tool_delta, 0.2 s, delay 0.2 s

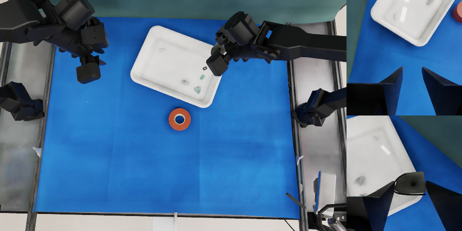R 174 700 360, -37 85 39, 71 -2 71, 53. L -197 647 304, 37 93 8, 19 1 -98, 34. Camera 791, 3 98 19, 100 -3 0

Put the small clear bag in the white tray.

R513419557507500491495 L500500500500500500499
